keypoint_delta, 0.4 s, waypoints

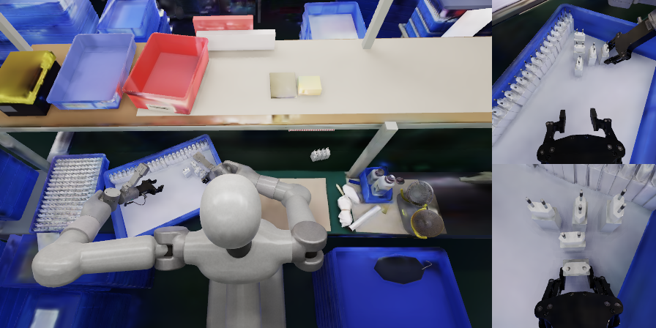R -246 1282 596, -47 82 32, 61 3 79, 36. L -458 1159 500, 41 71 57, 81 0 -58, 42. Camera 1313, -2 89 46, 100 2 0

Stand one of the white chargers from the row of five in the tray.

R500502500522502530478499473 L500500500503500498496500503
